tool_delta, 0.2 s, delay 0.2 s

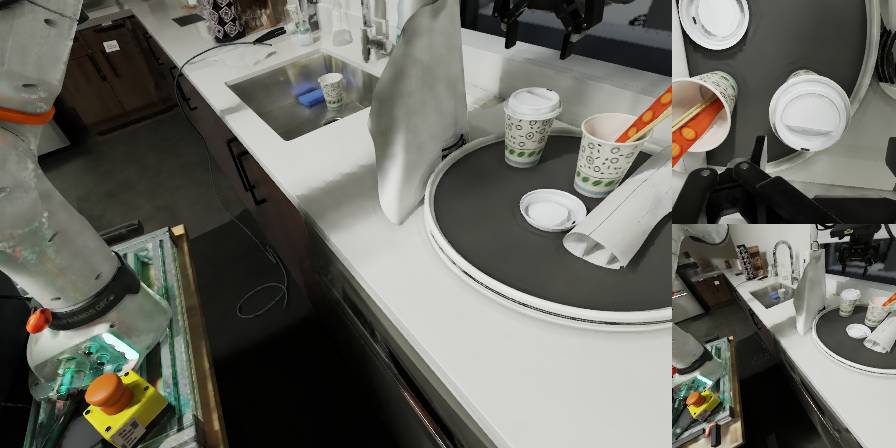R 276 248 608, 5 100 3, -59 0 81, 88. Camera 473, -11 67 73, 99 16 0

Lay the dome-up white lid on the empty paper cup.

R510503494500502502500
